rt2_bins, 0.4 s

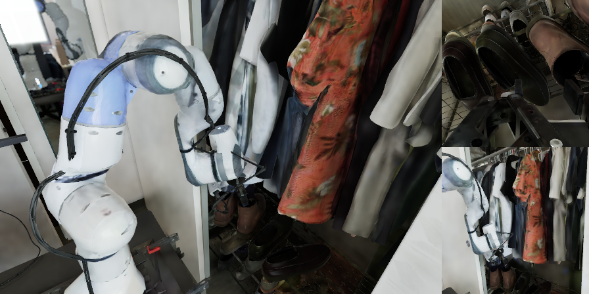R 508 80 20, 28 -7 -96, 40 91 5, 48. Camera 8 -481 737, 48 69 -54, 82 -57 0

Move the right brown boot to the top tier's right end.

0 136 137 113 127 123 124 108
